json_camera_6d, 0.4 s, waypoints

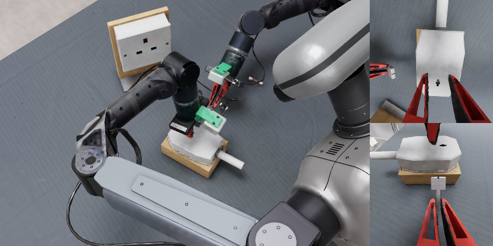R 77 -53 1246, -42 89 19, -85 -46 26, 6. L 20 17 1156, 14 56 82, -51 75 -43, 30. Camera 1132, 0 -49 -87
{"right": {"position": [0.077, -0.053, 1.246], "rotation": [-0.319, 0.050, -0.946, -0.848, -0.460, 0.262], "gripper": 0.006}, "left": {"position": [0.020, 0.017, 1.156], "rotation": [0.851, 0.354, -0.388, -0.507, 0.750, -0.425], "gripper": 0.030}}

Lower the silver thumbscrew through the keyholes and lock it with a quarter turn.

{"right": {"position": [0.077, -0.053, 1.246], "rotation": [-0.319, 0.051, -0.947, -0.849, -0.460, 0.261], "gripper": 0.000}, "left": {"position": [0.028, -0.028, 1.139], "rotation": [0.937, 0.071, -0.343, -0.211, 0.897, -0.390], "gripper": 0.030}}
